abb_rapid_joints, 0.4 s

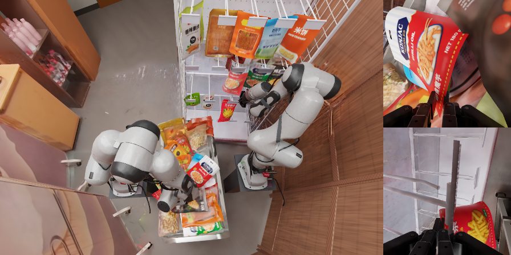R joints -32 32 14 -142 -56 191 126, 504 -408 106, 32 18 -93, -95 4 -31, 2. L joints -99 30 -11 -147 97 138 -83, -44 28 53, 51 -32 -80, -67 43 -61, 15. Camera -244 9 1275, 42 -3 -91, -5 -100 1
T_ROB_R: MoveAbsJ [-32.1,31.6,14.4,-141.5,-56.1,191.2,126.2], vmax, fine, tool0;
T_ROB_R: g_MoveTo 1.9;
T_ROB_L: MoveAbsJ [-99.3,29.8,-11.0,-147.0,97.0,138.0,-82.9], vmax, fine, tool0;
T_ROB_L: g_MoveTo 14.9;

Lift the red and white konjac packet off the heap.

T_ROB_R: MoveAbsJ [-32.9,32.6,15.1,-140.2,-56.0,192.0,126.3], vmax, fine, tool0;
T_ROB_R: g_MoveTo 1.5;
T_ROB_L: MoveAbsJ [-99.3,29.8,-11.0,-147.0,96.9,137.9,-82.9], vmax, fine, tool0;
T_ROB_L: g_MoveTo 0.3;
